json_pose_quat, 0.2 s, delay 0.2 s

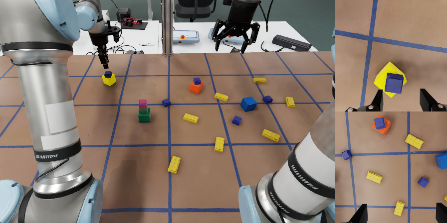R 497 -215 311, -4 9 -100, -2 -100 -9, 88. L 718 312 127, 0 0 -100, -98 -18 0, 50. Camera -138 6 668, 69 0 -72, -1 -100 -1
{"right": {"position": [0.497, -0.215, 0.311], "rotation": [0.046, -0.999, 0.007, 0.020], "gripper": 0.088}, "left": {"position": [0.718, 0.312, 0.127], "rotation": [0.001, -0.767, 0.642, 0.002], "gripper": 0.050}}

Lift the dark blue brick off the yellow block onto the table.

{"left": {"position": [0.725, 0.322, 0.110], "rotation": [0.001, -0.710, 0.705, 0.001]}}
